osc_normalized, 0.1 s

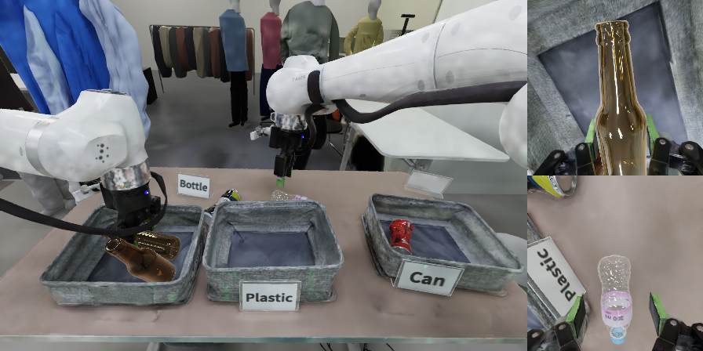R 616 -74 93, -14 5 -99, 90 -40 -15, 76. L 402 284 50, -14 3 -99, 96 -24 -14, 54. Camera 39 7 494, 83 -2 -56, -1 -100 3

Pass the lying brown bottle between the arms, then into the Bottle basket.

[0.000, 0.000, 0.000, 0.000, 0.000, 0.000, -0.75, 0.002, 0.001, -0.015, 0.000, 0.000, 0.000, 0.68]
